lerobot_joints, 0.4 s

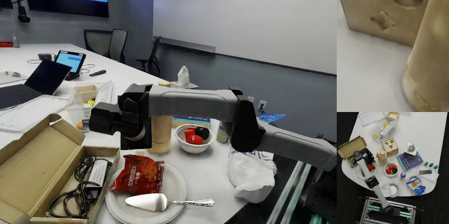R joints 42 167 166 -82 50 77, 469 288 60, 58 -51 -63, -63 -78 6, 41. Camera 74 569 429, 62 -65 -44, -70 -71 7
{"j1.pos": 42.4, "j2.pos": 167.1, "j3.pos": 166.1, "j4.pos": -81.9, "j5.pos": 50.2, "j6.pos": 76.5, "grip.pos": 56}

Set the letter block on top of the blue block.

{"j1.pos": 41.9, "j2.pos": 171.1, "j3.pos": 171.3, "j4.pos": -83.5, "j5.pos": 50.4, "j6.pos": 76.3, "grip.pos": 55}
